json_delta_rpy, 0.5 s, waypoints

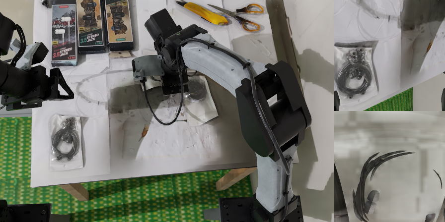R 380 -89 26, 20 4 -98, 97 16 20, 97. L 259 185 150, 0 -48 -88, 2 -88 48, 88. Camera 2 -5 849, 31 -9 -95, -3 -100 8

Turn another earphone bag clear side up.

{"right": {"position": {"x": 0.4, "y": 1.1, "z": 0.4}, "rotation": {"roll": -0.3, "pitch": -0.3, "yaw": -0.1}, "grip": 0.85}, "left": {"position": {"x": 1.0, "y": -6.5, "z": 2.7}, "rotation": {"roll": -2.9, "pitch": 0.3, "yaw": -1.4}, "grip": 0.91}}
